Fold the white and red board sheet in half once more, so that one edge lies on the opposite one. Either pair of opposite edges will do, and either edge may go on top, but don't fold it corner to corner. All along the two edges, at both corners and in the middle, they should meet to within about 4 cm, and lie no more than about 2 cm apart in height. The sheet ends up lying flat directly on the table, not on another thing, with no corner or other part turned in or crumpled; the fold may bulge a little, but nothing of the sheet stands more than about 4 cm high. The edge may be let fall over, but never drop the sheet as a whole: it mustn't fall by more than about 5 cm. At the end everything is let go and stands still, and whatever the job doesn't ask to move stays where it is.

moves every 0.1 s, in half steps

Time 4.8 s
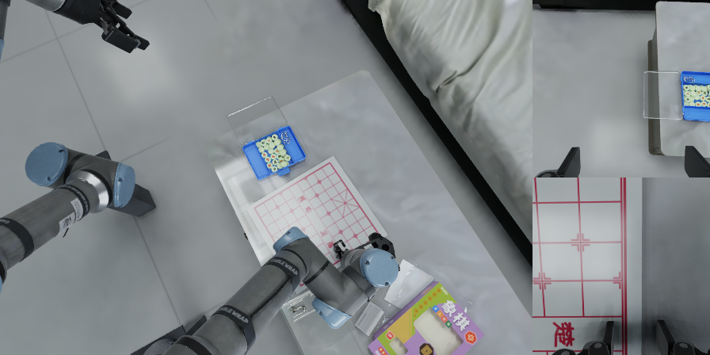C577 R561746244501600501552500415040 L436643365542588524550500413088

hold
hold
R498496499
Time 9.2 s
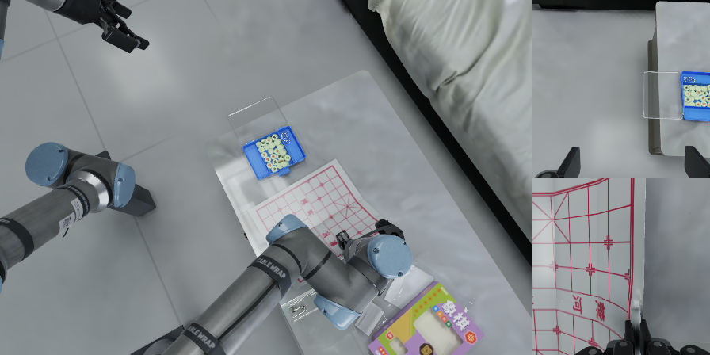C577 R558722250500600500552500415009 L436643365542588524550500413088

R475470540
R470464549
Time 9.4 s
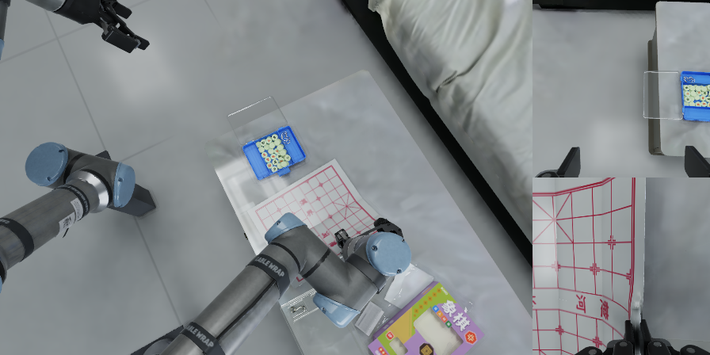C577 R556721251500600500552500415009 L436643365542588524550500413088

R471462552
R474466548
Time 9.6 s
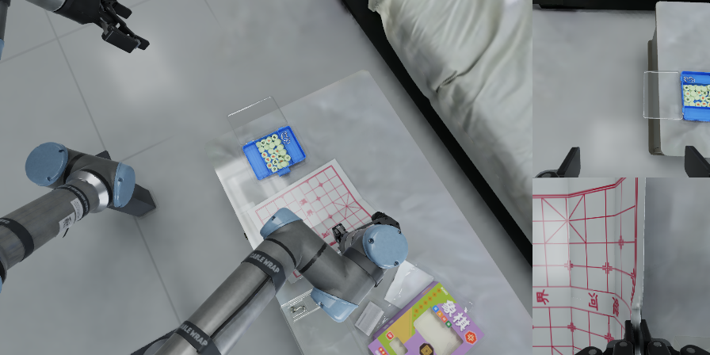C577 R555719254500600500552500415009 L436643365542588524550500413088

R475470545
R479474540
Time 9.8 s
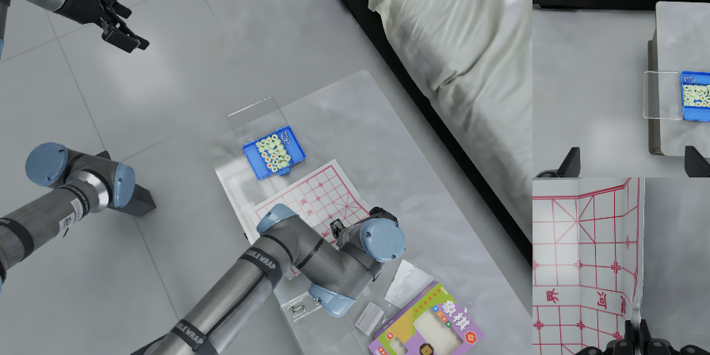C577 R553717257500600500552500415009 L436643365542588524550500413088

R479478540
R479480540
